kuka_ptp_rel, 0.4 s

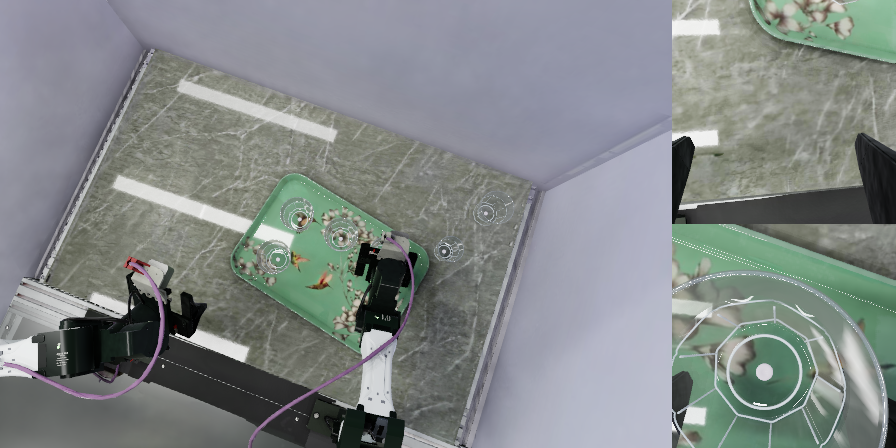R joints 8 96 48 8 0 0, 414 -242 50, 75 12 -65, 16 -99 0, 79. L joints -63 60 64 -62 -33 -57, 169 129 216, 69 -14 -71, 0 -98 20, 86. Camera 281 -163 1121, 16 6 -99, 35 -94 0

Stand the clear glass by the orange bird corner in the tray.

R: PTP_REL {A1 -0.05, A2 -0.19, A3 -0.07, A4 0.00, A5 -0.04, A6 -0.04}
R: GRIP(37.7)
